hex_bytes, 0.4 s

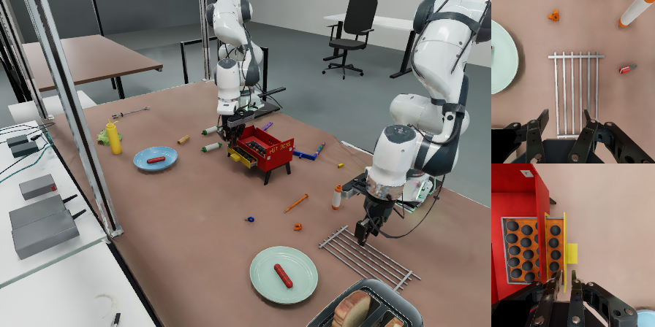R -60 668 1173, 2 100 2, -81 3 -58, 17. L 363 690 651, 0 100 0, 77 1 64, 60. Camera 806, 0 55 84, 100 0 0

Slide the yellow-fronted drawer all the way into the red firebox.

8F993B88A98F8017E4FFE800800800800800800499
